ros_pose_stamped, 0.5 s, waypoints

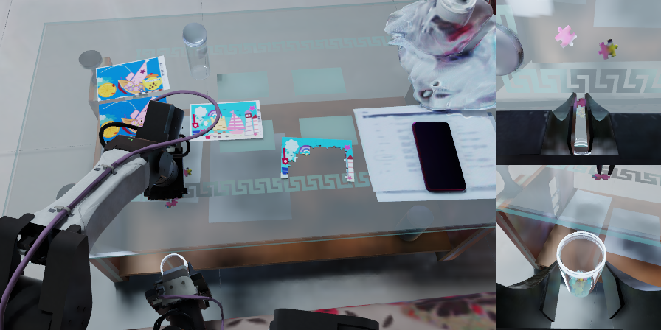R 247 180 -39, 96 26 -13, 27 -96 3, 51. L 392 184 17, 37 0 -93, 0 -100 0, 11. Camera 12 49 794, 49 -3 -87, -7 -100 -1
right_pose: {position: {x: 0.2470, y: 0.1801, z: -0.0387}, orientation: {x: -0.744, y: -0.110, z: -0.654, w: 0.079}}
right_gripper: {position: 0.0506}
left_pose: {position: {x: 0.3916, y: 0.1840, z: 0.0166}, orientation: {x: 0.982, y: 0.000, z: 0.189, w: 0.001}}
left_gripper: {position: 0.0106}

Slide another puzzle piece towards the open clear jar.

right_pose: {position: {x: 0.2470, y: 0.1801, z: -0.0387}, orientation: {x: -0.744, y: -0.108, z: -0.655, w: 0.078}}
right_gripper: {position: 0.0395}
left_pose: {position: {x: 0.3489, y: 0.1847, z: 0.0097}, orientation: {x: 0.985, y: -0.001, z: 0.172, w: -0.005}}
left_gripper: {position: 0.0104}
